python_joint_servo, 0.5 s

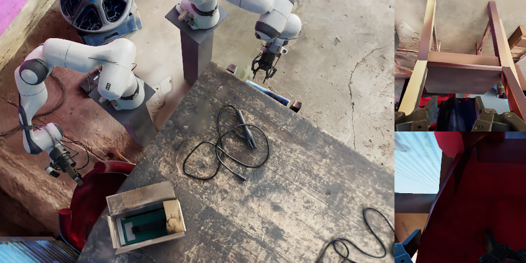R joints 26 -84 -144 -109 36 120 -69, 116 -733 -61, 99 -16 1, 1 -2 -100, 88. L joints 10 82 17 -104 -97 111 4, 372 311 -286, 24 -74 -62, 95 31 0, 57. Camera 671 -555 2015, -15 18 -97, 75 66 0
right.servo_j([0.448, -1.468, -2.516, -1.903, 0.637, 2.096, -1.206])
right.gripper.move(0.088)
left.servo_j([0.167, 1.429, 0.291, -1.823, -1.695, 1.930, 0.077])
left.gripper.move(0.057)

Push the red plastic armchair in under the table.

right.servo_j([0.463, -1.427, -2.563, -2.031, 0.600, 2.203, -1.262])
